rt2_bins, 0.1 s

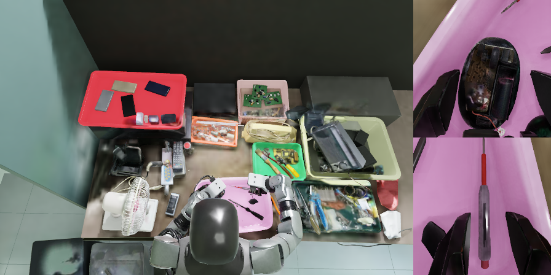R 284 -159 23, 8 55 -83, 99 -14 0, 30. L 251 -13 21, 37 -45 -81, -76 -65 1, 68. Camera -29 35 1148, 43 0 -90, 5 -100 2

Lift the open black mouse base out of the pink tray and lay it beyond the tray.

0 128 128 128 129 128 128 164 128 128 127 129 129 128 45
